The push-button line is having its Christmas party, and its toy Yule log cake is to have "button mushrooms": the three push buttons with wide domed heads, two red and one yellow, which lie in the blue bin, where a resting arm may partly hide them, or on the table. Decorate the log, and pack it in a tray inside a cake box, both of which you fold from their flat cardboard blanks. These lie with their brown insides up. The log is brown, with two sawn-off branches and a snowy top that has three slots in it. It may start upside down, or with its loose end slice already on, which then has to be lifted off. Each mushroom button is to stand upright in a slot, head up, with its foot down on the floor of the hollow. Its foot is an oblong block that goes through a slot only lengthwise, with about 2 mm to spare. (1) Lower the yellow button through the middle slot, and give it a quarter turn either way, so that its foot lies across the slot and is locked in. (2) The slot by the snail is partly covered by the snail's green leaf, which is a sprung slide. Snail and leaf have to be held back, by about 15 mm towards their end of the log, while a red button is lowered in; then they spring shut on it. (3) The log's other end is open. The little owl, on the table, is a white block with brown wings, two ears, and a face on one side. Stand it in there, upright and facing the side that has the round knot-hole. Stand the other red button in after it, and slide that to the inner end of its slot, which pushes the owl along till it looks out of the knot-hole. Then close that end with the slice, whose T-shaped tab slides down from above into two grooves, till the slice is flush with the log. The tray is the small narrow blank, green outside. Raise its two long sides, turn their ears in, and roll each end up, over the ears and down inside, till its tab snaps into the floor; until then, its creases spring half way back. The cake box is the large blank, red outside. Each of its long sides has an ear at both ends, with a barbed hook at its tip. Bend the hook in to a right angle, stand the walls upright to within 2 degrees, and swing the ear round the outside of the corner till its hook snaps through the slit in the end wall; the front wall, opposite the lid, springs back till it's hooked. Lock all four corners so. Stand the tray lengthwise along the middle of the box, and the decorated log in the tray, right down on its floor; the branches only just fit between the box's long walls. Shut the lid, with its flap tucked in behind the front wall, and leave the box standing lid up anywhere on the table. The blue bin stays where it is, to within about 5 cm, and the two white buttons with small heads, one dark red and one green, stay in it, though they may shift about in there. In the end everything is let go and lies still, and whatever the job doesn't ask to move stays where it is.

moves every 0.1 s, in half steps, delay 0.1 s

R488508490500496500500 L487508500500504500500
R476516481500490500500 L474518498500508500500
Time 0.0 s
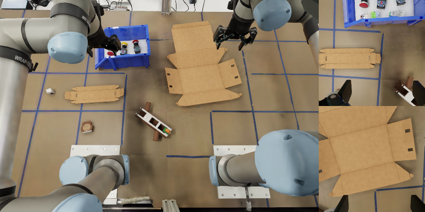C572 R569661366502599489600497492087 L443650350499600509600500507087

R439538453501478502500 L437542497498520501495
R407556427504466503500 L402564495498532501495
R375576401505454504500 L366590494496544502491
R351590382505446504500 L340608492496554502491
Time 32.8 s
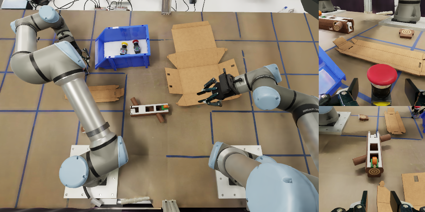C572 R544698325424564493491500600036 L389726377546541421414500450070

L499468503569500540500
L499480503575500544500
L499490503579500546500
L497496504583500549500
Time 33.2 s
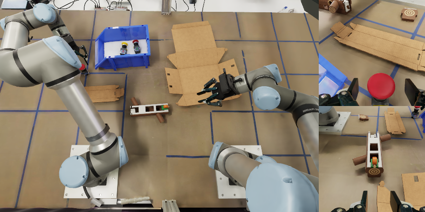C572 R544698325424564493491500600036 L388722377537569438414500449070

L497498504585500550500
L498500505585500550500
L498500505583500549500
L498498505579500546500
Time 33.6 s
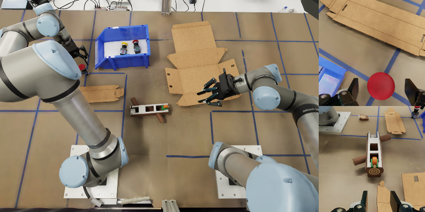C572 R544698325424564493491500600036 L388723378520592466414500449070

L497498504566500540500
L499496503555500532500
L500494500540500524500
L500494500529500516500
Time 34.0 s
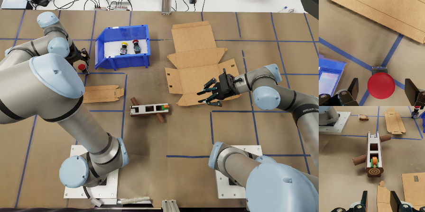C572 R544698325424564493491500600036 L388723379505600492414500449070

L500496500517500511500
L500496500510500506500
L500496500506502503460
L500496500503502501460
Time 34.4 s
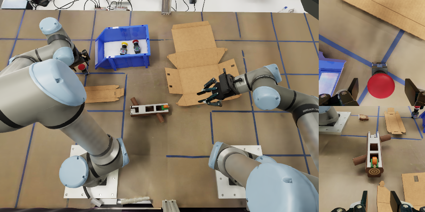C572 R544698325424564493491500600036 L387723379501600499414500449070

L502496499501502502460
hold
L500498500500500500460
L500500500500500500460
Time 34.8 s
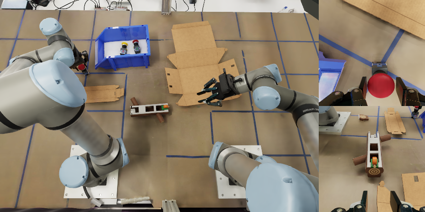C572 R544698325424564493491500600036 L388723379500600500413500450040

L500470500500500500460
L500440500500500500460
L500422500500500500460
L499412503
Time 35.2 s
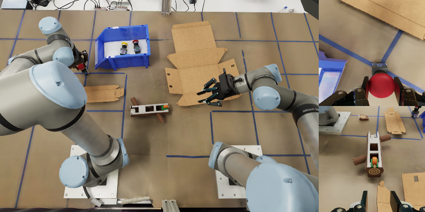C572 R544698325424564493491500600036 L388719379500600500413500450040

L501432502
L501454502
L500474500
L498486501
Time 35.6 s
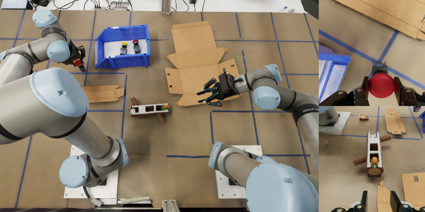C572 R544698325424564493491500600036 L388711379500600500413500450040

L498494501
hold
hold
hold
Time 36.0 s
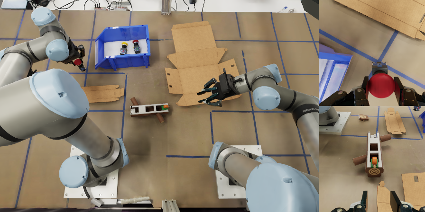C572 R544698325424564493491500600036 L388710379500600500413500450040

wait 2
L502488499500494500490
L505472497500490500490
L520438483500478500490
L537406467500468500490
L567410439499456498490
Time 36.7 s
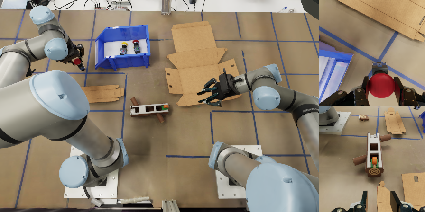C572 R544698325424564493491500600036 L389706378500600500416500445040

L593424415499446498490
L621450386499440498490
L644472365497438499490
L657486351498436501490
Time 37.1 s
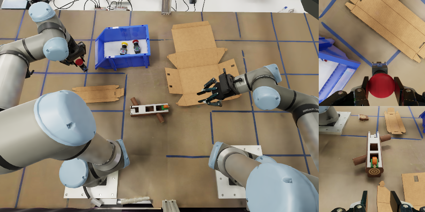C572 R544698325424564493491500600036 L400697367500600500431500428040

L665494342498436501490
L668500339498436501490
L669502336498436501490
L669502336497434499490
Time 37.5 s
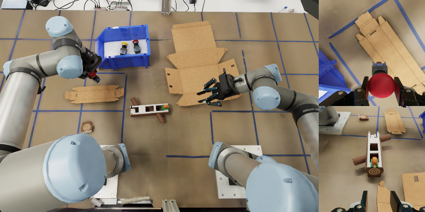C572 R544698325424564493491500600036 L420696349500600499453499412040

L671502335499434498490
L660510345499434498490
L650516352500436500490
L627544376498440501490
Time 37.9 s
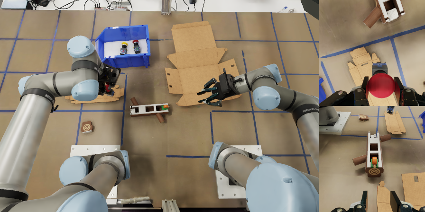C572 R544698325424564493491500600036 L440696330501600499478499402040

L605568395498444501490
L573586425498452501490
L548596450498460501490
L529584469500470500490
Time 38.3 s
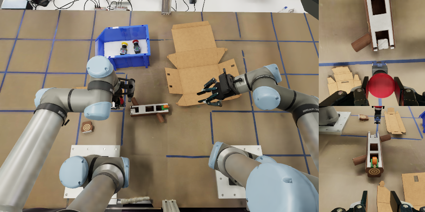C572 R544698325424564493491500600036 L452704319501600499501499400040

L517570482500478500490
L510548488500486500490
L505530493500492500490
L504516495
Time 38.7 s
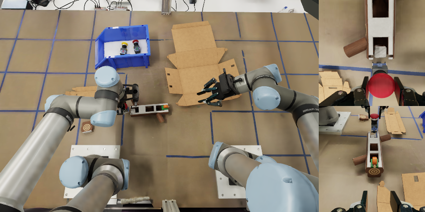C572 R544698325424564493491500600036 L454712317501600499510499400040

L503510496
L501506497
L501504497
hold
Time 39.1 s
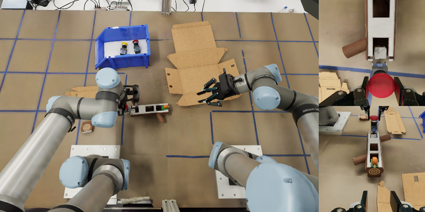C572 R544698325424564493491500600036 L454713317501600499510499401040

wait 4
L500506500
L500516500
L500528500
L502538499
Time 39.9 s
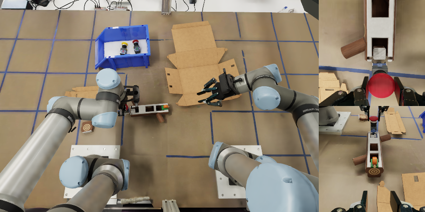C572 R544698325424564493491500600036 L454714317501600499510499401040

L502538499
L502534499
L504524500
L510514502
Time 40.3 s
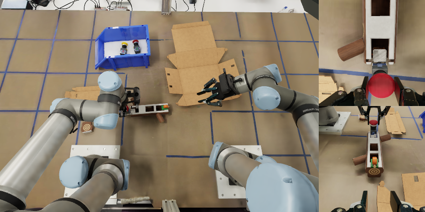C572 R544698325424564493491500600036 L454718316501600499510499401040

L517508502
L524504503
L527502504
L531500506
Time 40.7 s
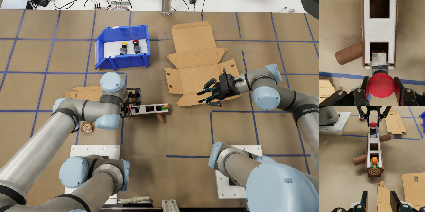C572 R544698325424564493491500600036 L456720316501600499510498401040

L532500506
L532502506
L532502506
L532502506
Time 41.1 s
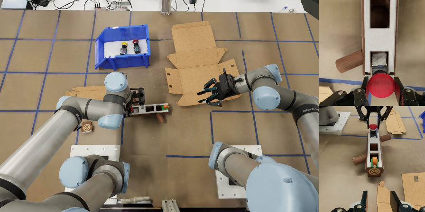C572 R544698325424564493491500600036 L460720317501600499510498401040

L531502506
L531500506
L530500505
L528498506
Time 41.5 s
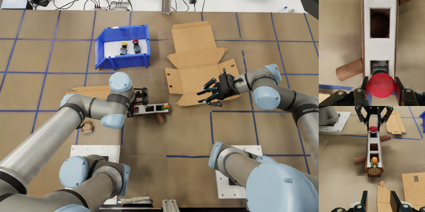C572 R544698325424564493491500600036 L464720317501600499510498401040

L525498505
L521498505
L514498504
L508498502
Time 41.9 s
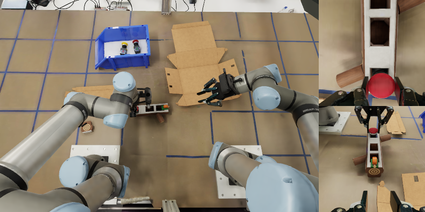C572 R544698325424564493491500600036 L466720317501600499510498401040

L504498503
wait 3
L502500504
L504500503
L504500503
L505500502
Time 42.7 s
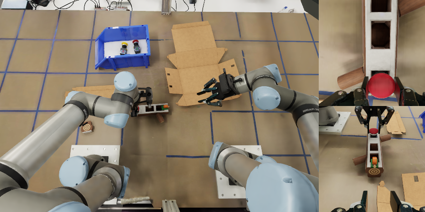C572 R544698325424564493491500600036 L467720318501600499510499401040

L505500502
L504500500
L503502501
L500502500
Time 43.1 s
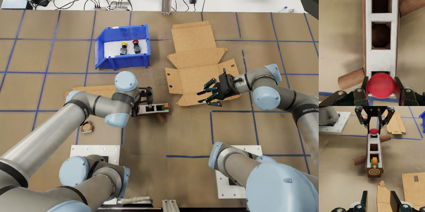C572 R544698325424564493491500600036 L468720318501600499510499401040

hold
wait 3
L499502498497500499516
L499500498497500499516
L499500498497500499516
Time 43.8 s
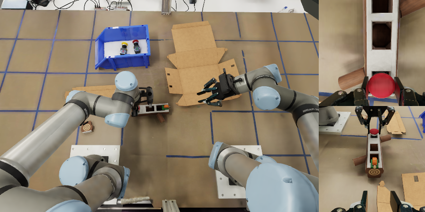C572 R544698325424564493491500600036 L468720318501600499510498401040

L499500498500500500516
L500484500500500500516
L500468500
L484444495499512498500
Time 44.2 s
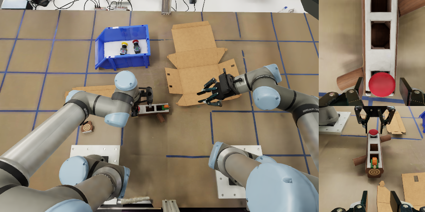C572 R544698325424564493491500600036 L468720318501600498510498401056

L468424490499522498500
L425436474495548496500
L389452461492572493500
L360472450489590492500
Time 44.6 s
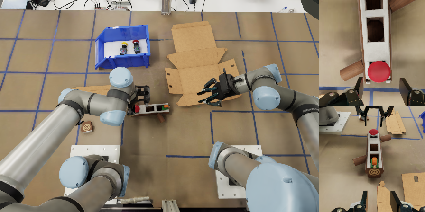C572 R544698325424564493491500600036 L462712316502600496498496400056

L342486441486602491500
L333494437485608490500
L329498434485612488500
L326500432485614485510
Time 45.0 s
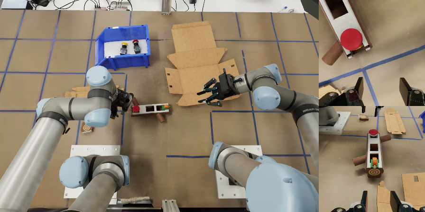C572 R544698325424564493491500600036 L443710310503599490457492410056

L323500431485614481510
L323502431486616478517
L323502431485618476517
L337508435485614476517
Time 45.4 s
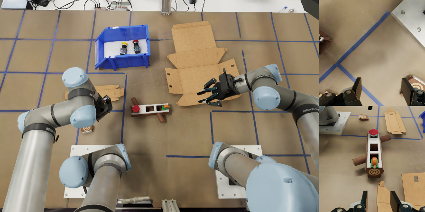C572 R544698325424564493491500600036 L424710303503598483424491436066

L348514440486608478512
L373536448490590481508
L395556456492572484505
L429560469493550488500
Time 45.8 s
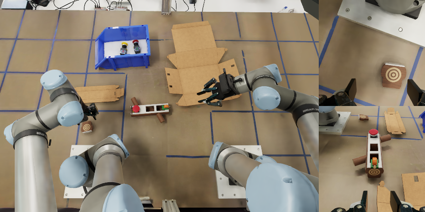C572 R544698325424564493491500600036 L407713297503597477404497472078

L456556480495532491500
L476540488497520495500
L487526493499510498500
L494514497
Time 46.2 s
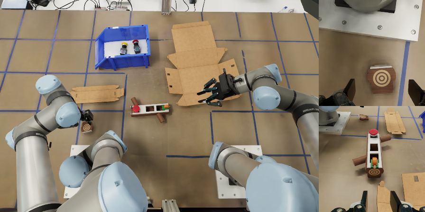C572 R544698325424564493491500600036 L402719294504597474401500485078

L496508497
L497504499
hold
hold
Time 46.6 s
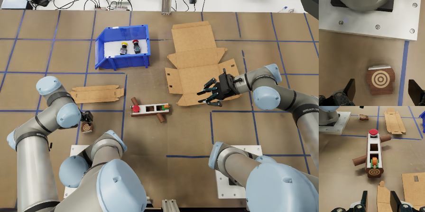C572 R544698325424564493491500600036 L402720294503597475401500486078

hold
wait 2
L500506500
L499512503500496500500
L498532505500492500500
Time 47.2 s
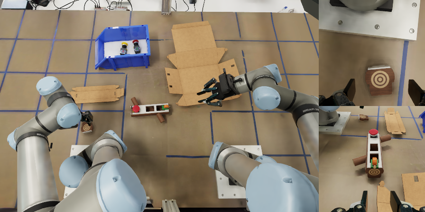C572 R544698325424564493491500600036 L402720294503597475401499486078

L498550508500486500500
L498564508499484498500
L498572508499484498500
L498570505499488498500
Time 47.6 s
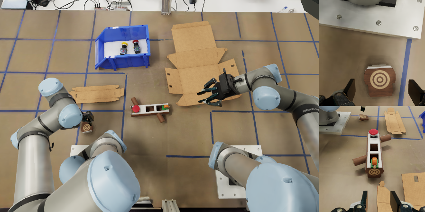C572 R544698325424564493491500600036 L401726295504597474402500481078

L497564504500492500500
L499556503
L501548502
L501536502
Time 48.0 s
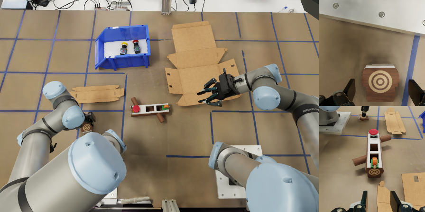C572 R544698325424564493491500600036 L401734296505597474402500478078

L500526500
L500516500
L500510500
L500506500500500500460
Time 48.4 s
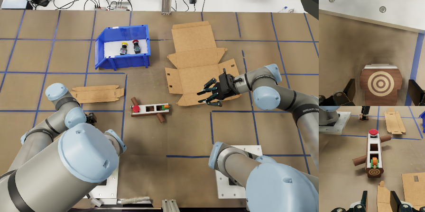C572 R544698325424564493491500600036 L401737296505597475403499478078

L500502500500500500460
L501500502500500500460
hold
L500500500500500500460
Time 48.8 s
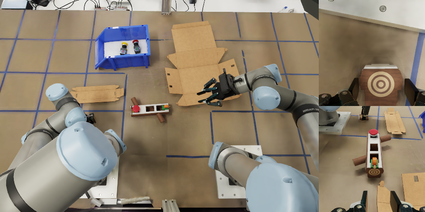C572 R544698325424564493491500600036 L401737296505597475403499478061

L500498500500500500460
L502498499500500500460
L502498499500500500460
L501488502
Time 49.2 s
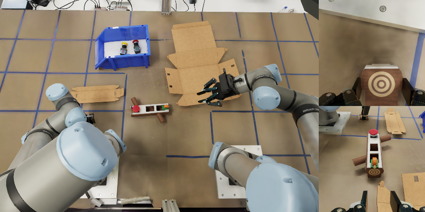C572 R544698325424564493491500600036 L401737295505597474403499478061

L501480502
L502472508500482500490
L501466515500466500490
L503470523502440499490
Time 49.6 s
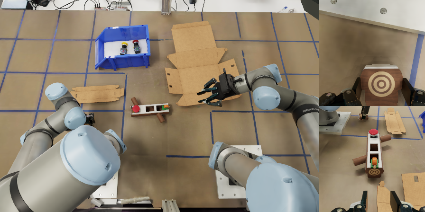C572 R544698325424564493491500600036 L401735296506596474403499475061

L503476532502418499490
L504482537502402499490
L504486541500392500490
L505490543500388500490
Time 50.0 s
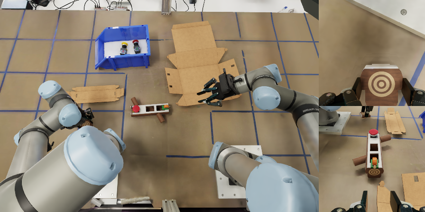C572 R544698325424564493491500600036 L402732299514597479417500444061

L506494545500386500490
L506502545500386500490
L506506545499384498490
L504510546500384500490
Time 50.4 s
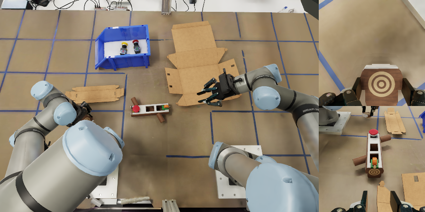C572 R544698325424564493491500600036 L402731305522597488452500412061

L506514545499384498490
L504516541500392500490
L504518537500402500490
L502522526502428499490
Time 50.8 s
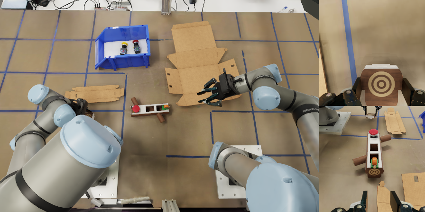C572 R544698325424564493491500600036 L403733310525597499497500400061

L500524518502454499490
L501522511502474499490
L501520506500486500490
L500514504499494498490
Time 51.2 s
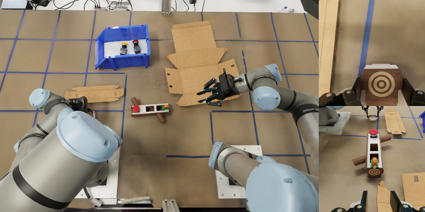C572 R544698325424564493491500600036 L403736312525597504516500401061

L501508502
L501504502500498500515
L500502500500500500515
L498500501500500500515
